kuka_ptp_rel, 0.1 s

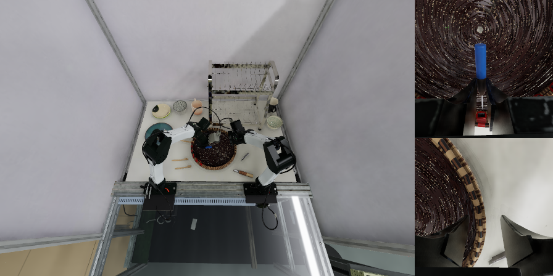R joints 25 94 51 -18 9 11, 319 -180 40, 49 6 -87, 20 -98 5, 50. L joints -40 110 75 -40 18 46, 277 41 49, -1 -40 -92, -100 -3 2, 13. Camera -190 -4 979, 50 2 -87, 1 -100 -2

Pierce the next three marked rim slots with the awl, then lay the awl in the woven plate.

R: PTP_REL {A1 -0.01, A2 0.05, A3 -0.04, A4 0.01, A5 0.08, A6 0.04}
R: GRIP(50.3)
L: GRIP(0.0)
